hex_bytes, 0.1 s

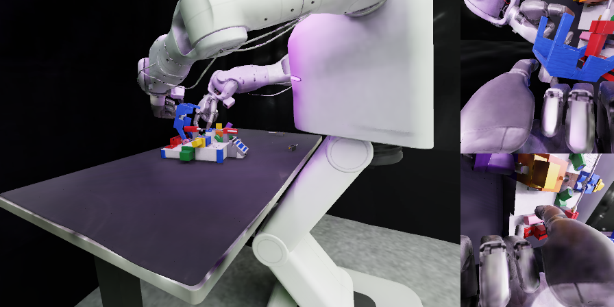R -108 160 1012, 7 84 -53, 70 -42 -58, 33, tips -40 -74 200, -37 -114 198, -18 -75 99, 1 -78 90, 19 -87 80. L -201 65 925, 53 33 78, -65 75 12, 33, tips -46 75 198, -43 117 198, -17 75 101, 3 76 93, 21 82 84. Camera 243, 0 26 97, 100 0 0

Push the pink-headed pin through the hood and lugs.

800800800800800800A2F8008008008008008008008008008008008008008008008008008008008008009DB800800800800800800800800800800800800800800800
